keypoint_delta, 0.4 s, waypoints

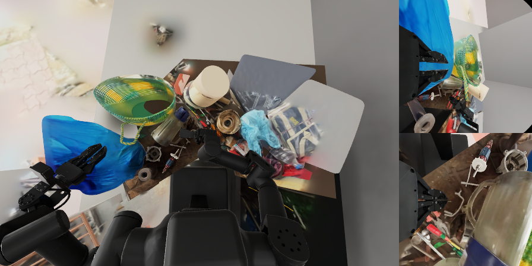R -22 924 109, -23 97 2, 11 0 99, 2. L -422 614 26, 36 58 74, 90 -2 -43, 21. Camera 967, 0 99 15, 100 0 0

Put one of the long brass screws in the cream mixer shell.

R584418562540506504532505495 L500500500496500502504500498
